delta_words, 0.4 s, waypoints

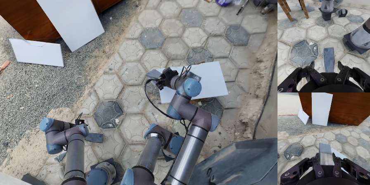R 135 919 406, -33 80 50, 74 -11 67, 55. L -368 1187 114, 44 89 -5, -10 -1 -100, 88. Camera 1343, 0 95 32, 100 0 0

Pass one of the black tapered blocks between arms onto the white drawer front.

R right 107 up 38 away 28 tipnear 5 cw 1 tipright 4 close 36 L tipaway 0
